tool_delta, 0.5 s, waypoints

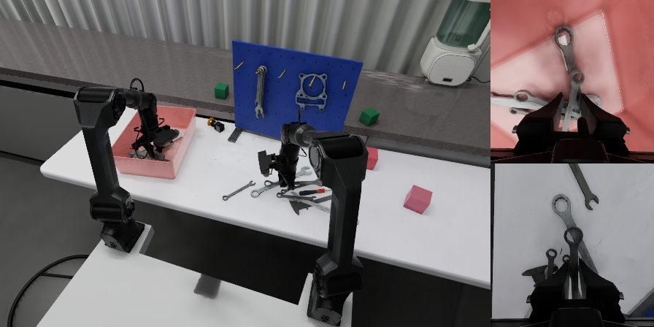R 128 727 621, -5 100 5, -9 -5 99, 14. L -340 731 774, -3 100 -5, -60 -6 -80, 29. Camera 765, 0 72 70, 100 0 0

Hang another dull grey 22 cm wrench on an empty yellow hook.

R507525389434537559486 L500500500500500500498
